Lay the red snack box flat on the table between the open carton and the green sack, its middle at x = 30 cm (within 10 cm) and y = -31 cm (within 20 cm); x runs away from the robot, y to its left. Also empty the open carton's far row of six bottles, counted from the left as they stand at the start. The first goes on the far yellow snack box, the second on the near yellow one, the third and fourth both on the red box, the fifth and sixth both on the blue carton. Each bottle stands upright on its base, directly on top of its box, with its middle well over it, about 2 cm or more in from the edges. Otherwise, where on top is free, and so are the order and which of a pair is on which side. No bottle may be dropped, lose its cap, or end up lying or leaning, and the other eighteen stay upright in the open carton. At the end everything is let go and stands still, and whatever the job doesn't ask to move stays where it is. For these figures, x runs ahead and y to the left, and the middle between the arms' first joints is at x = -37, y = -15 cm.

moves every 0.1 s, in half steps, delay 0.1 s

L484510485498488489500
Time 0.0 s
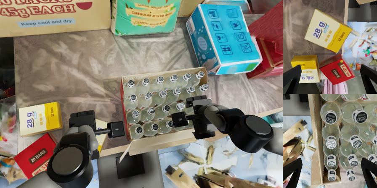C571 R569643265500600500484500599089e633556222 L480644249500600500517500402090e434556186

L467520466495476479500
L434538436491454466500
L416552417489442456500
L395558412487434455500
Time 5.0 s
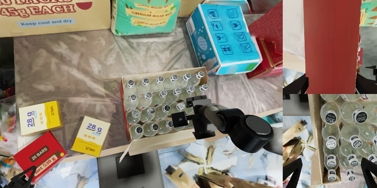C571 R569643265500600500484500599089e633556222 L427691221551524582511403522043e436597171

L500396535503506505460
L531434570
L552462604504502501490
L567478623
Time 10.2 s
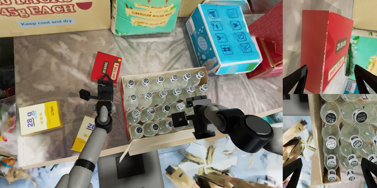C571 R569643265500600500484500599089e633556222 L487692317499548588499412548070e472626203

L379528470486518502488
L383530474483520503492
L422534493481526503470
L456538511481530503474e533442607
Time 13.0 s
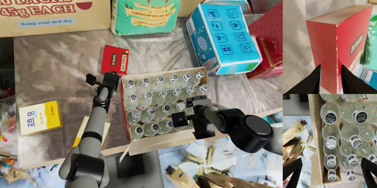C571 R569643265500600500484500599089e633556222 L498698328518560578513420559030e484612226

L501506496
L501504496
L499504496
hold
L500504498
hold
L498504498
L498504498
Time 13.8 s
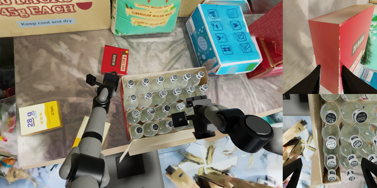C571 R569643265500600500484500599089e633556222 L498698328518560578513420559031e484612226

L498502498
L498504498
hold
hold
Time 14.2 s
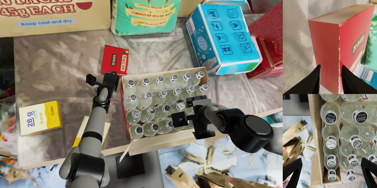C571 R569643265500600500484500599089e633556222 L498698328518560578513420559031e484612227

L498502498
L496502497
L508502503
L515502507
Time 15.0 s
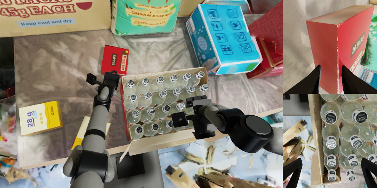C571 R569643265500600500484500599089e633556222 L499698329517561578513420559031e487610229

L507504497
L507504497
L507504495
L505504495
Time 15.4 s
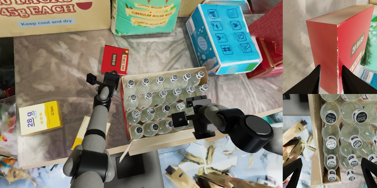C571 R569643265500600500484500599089e633556222 L499698329517561578513420559031e487610229

L507504497
L509502497
L507504497
L507504497
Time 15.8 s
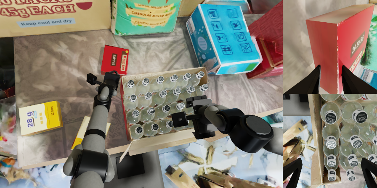C571 R569643265500600500484500599089e633556222 L499698329517561578514420559031e487610229

L505504495
L505504497
L507502497
L505504497
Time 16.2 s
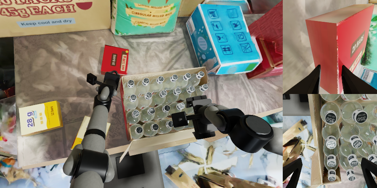C571 R569643265500600500484500599089e633556222 L499698329517561578513420559031e487609229

L505504497
L505504497
L503504496
L503504496
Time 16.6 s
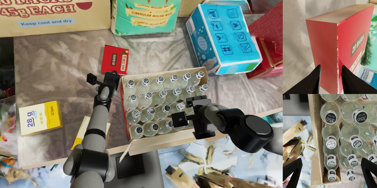C571 R569643265500600500484500599089e633556222 L499698329517561578514420559031e484610227

L503504496
L503504496
L503504496
L489492482498498500500
L475480466
L428478468498482502483e404528431
L381482482500466502483e431532440
L378484516504460503479
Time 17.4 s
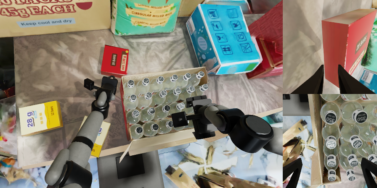C571 R569643265500600500484500599089e633556222 L489698321509563577505423563012e476612222

L405482535506466503487
L446480558508480501500
L488472575510494500500e591476572
L517462570511502498500e576494545
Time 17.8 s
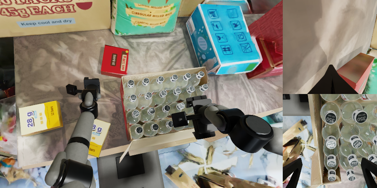C571 R569643265500600500484500599089e633556222 L471702325494564576497423564000e479612224

L527472545507502497500e551504521
L522500512e531506507
L513500506
L497480520
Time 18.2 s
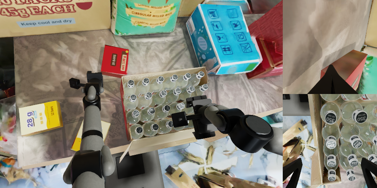C571 R569643265500600500484500599089e633556222 L476701328496563577496423563000e487612228

L490472525506498501500
L495468528508500501500
L493468527508500501500
L493478517
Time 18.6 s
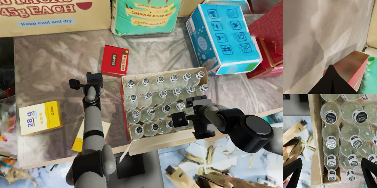C571 R569643265500600500484500599089e633556222 L476700329496563577496422563000e488612228

L494486513
L495492507
L497496504e492496501
L501496504e490496500
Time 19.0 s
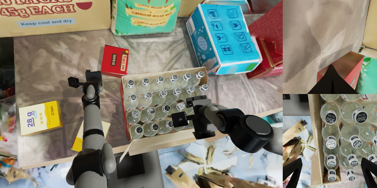C571 R569643265500600500484500599089e633556222 L475698330496562578496422562000e488612229

L500498502e490496500
Le490498498
L501504496e490498498
Le490500498
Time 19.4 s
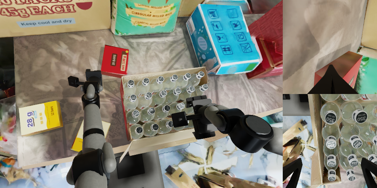C571 R569643265500600500484500599089e633556222 L475698331496562579496421562000e488612229

Le490500498
hold
hold
hold
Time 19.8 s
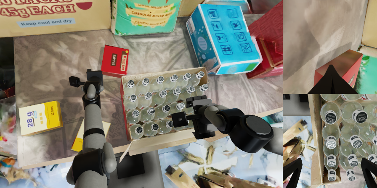C571 R569643265500600500484500599089e633556222 L476698331497562579496421562000e488611229

L494500499
L496502499
hold
hold
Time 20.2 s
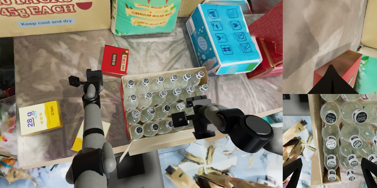C571 R569643265500600500484500599089e633556222 L476697331496561579496421561000e488611229

L501506496e490500496
L503504496e492500499
Le490500498
L504502501e490500498
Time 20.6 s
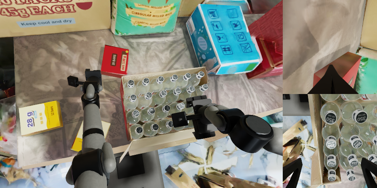C571 R569643265500600500484500599089e633556222 L475697331495561579496421561000e488611229

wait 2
L512500502514500500500
L522500504528500503500
L532508489514508502500e512570441
L534508481496516501500e512584427
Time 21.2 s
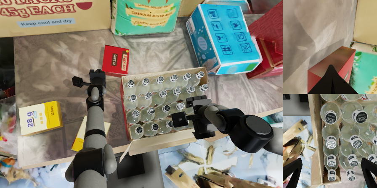C571 R569643265500600500484500599089e633556222 L481697332498552585498415552000e488613227

L546506481492520501500e520568440
L558524471488520500500
L570514483488524500500
L564500492492524501500
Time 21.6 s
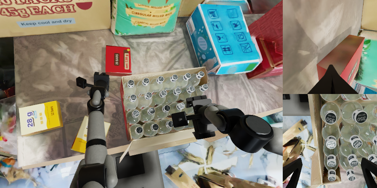C571 R569643265500600500484500599089e633556222 L490699328509558581506419558000e489622219

L545496497493518503500
L539496496493516503500
L523498498496510501500
L510496504
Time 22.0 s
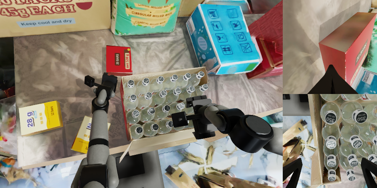C571 R569643265500600500484500599089e633556222 L497699326517562577512422561000e490622220

L501494506
L501496504
L501496504
L499496504
L500496502
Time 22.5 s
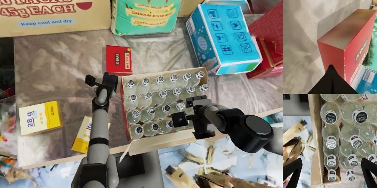C571 R569643265500600500484500599089e633556222 L497699327517562576513422561000e490622220

hold
hold
hold
hold
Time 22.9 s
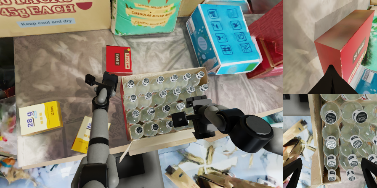C571 R569643265500600500484500599089e633556222 L497698328517562577513421560000e489622219

L492486487
L480470472
L469454452501512508514
L464446435501526516507
L459438443503544531510
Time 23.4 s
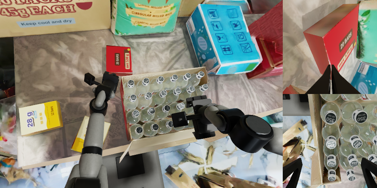C571 R569643265500600500484500599089e633556222 L502688319527560575523420556008e477623210

L439420474511552542500e377414496
L468412485514560541512e407406511
L495414481514564537509
L488416484514562539513
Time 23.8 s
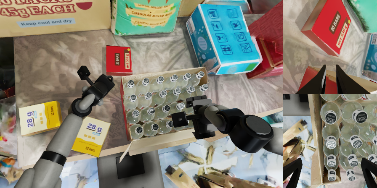C571 R569643265500600500484500599089e633556222 L496673313540563567562428531019e455608208

L485418481514560539509
L495424483514562537511e462402520
L501430484514562537507e474404522
L504440488514562539511
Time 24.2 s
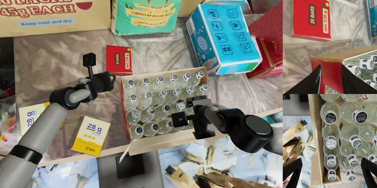C571 R569643265500600500484500599089e633556222 L497661308549569553583444496031e448594211

L508446491514560537508
L527464486512564536500
L535474487512564536500
L542480493513562535500
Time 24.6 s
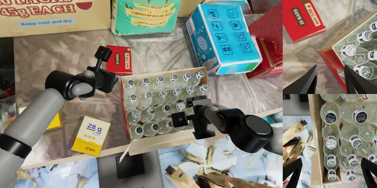C571 R569643265500600500484500599089e633556222 L499654304548581535582474449040e448580216

L549484496513564533500
L553498497511562532500
L555510499511560532500
L546520506509540522500
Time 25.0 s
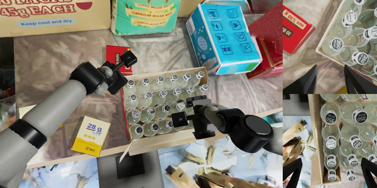C571 R569643265500600500484500599089e633556222 L508655302539590521554496416040e454574222

L539526510507522509500
L517518509504508503500
L506508501
L502504498
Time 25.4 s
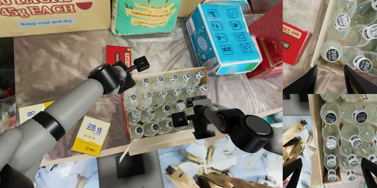C571 R569643265500600500484500599089e633556222 L513657304537591520546501411040e458574226

hold
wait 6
L512522504
L521542508
L527550507
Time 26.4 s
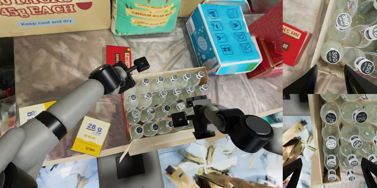C571 R569643265500600500484500599089e633556222 L514662304537591520546500411040e460577227

L525544508
L515526509
L509512508
L503502509
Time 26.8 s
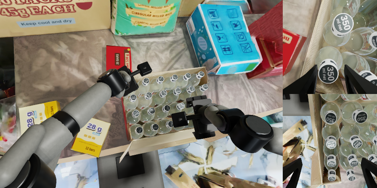C571 R569643265500600500484500599089e633556222 L518669304537591519546500411040e464582229

L501498506
L499496506500498500460
L499496506500498500460
L499494506502500500473
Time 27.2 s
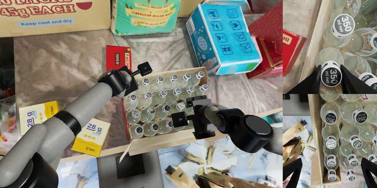C571 R569643265500600500484500599089e633556222 L518669305537591519546500411028e464582229

L499494506502500500473
L497496504500500500473
L499472504
L499448504
L505398507
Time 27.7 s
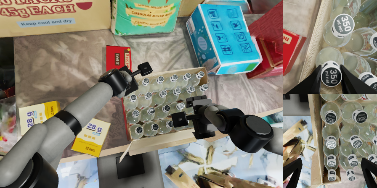C571 R569643265500600500484500599089e633556222 L518667304537591518546499411028e463579229

L503364509
L502344511
L502340511e478426488
L498346510e482432485
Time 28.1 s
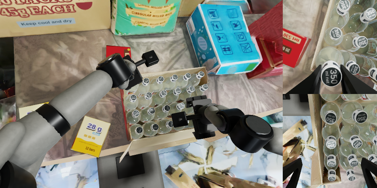C571 R569643265500600500484500599089e633556222 L518645304537591518546499411028e460568227

L495356507
L463400492504496499490
L434432483504494499490
L390470468502488500490
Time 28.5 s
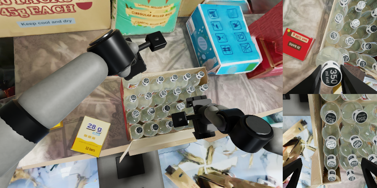C571 R569643265500600500484500599089e633556222 L513622302537591519547500412028e453556221

L366482462502488500490
L360490454500488500490
L360492452500488500490
L365500455504490501490
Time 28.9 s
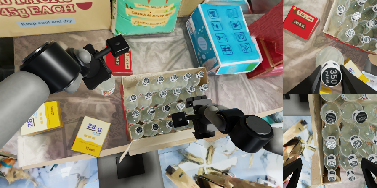C571 R569643265500600500484500599089e633556222 L486622293535591522554499416028e443551206

L368514454502490500490
L368534452500490500490
L372546452500492500490
L371552456502494502490
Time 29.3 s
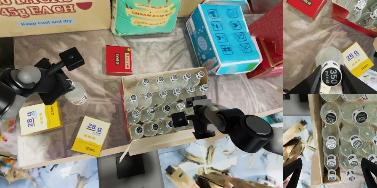C571 R569643265500600500484500599089e633556222 L461628284535591524558500419028e437549192

L372552454500494500490
L374552455500492500490
L374552455500492500490
L390552464
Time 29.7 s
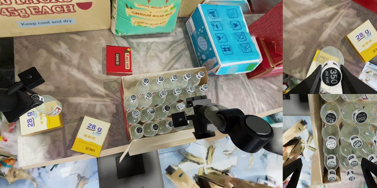C571 R569643265500600500484500599089e633556222 L436641274533591525562499421028e435552187

L405550472502496500490
L449544488
L482540499
L504516513
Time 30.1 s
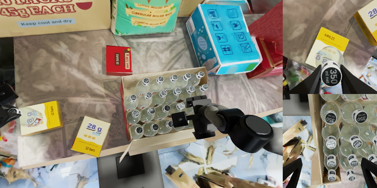C571 R569643265500600500484500599089e633556222 L421653267532592524564498423028e434556187

L507494521506502499490
L499480520508500501490
L493480515506498501490
L494480513
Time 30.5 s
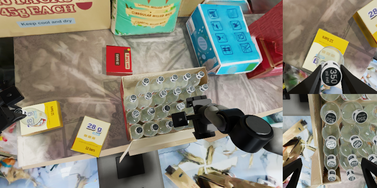C571 R569643265500600500484500599089e633556222 L424655269533591524563498423028e434558188

L496482512
L496484512
L497488506
L501494504
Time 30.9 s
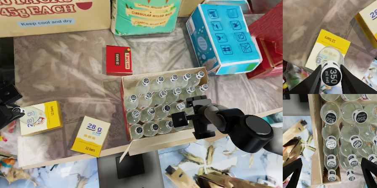C571 R569643265500600500484500599089e633556222 L423653270532591526564499423028e434558188

hold
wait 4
L500512500
L500526500
L498532498
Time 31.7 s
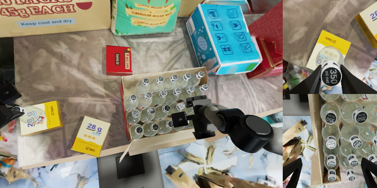C571 R569643265500600500484500599089e633556222 L423653271533591527564500423028e434558188

L497536493
L499524496
L496514497
L496506497500502502514
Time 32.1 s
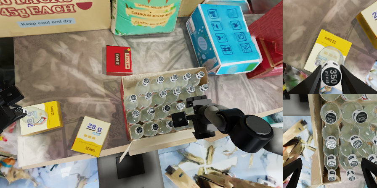C571 R569643265500600500484500599089e633556222 L423657270534590526564499423028e434560189

L496506497500502502514
L497508495500500502513
L496516487
L498518486
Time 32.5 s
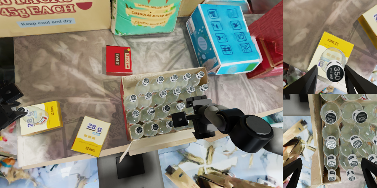C571 R569643265500600500484500599089e633556222 L423655272533590528564501423040e434560189

L498514488
L500512490
L501486492
L501458496
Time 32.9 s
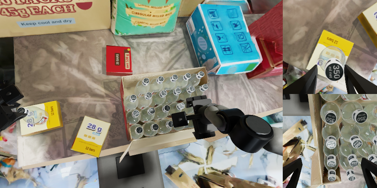C571 R569643265500600500484500599089e633556222 L423657271533591527564500423040e434559189

L515438507
L526432516502502500500
L571462524
L604490531500506498500
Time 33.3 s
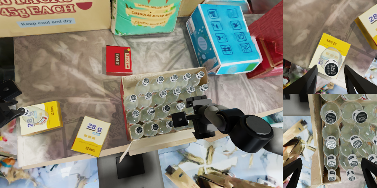C571 R569643265500600500484500599089e633556222 L426647272531591527563501422040e434555187

L629502542501508496500
L642502548501510496500
L644498550503510496500
L642500550503510496500
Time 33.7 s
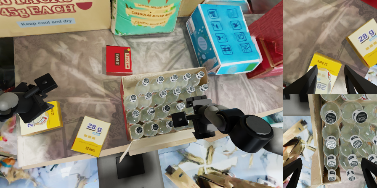C571 R569643265500600500484500599089e633556222 L452648280533591525559501419040e436557193

L640502546500508498500
L643502544498508498500
L647500545501510496500
L647500545501510496500e534548566
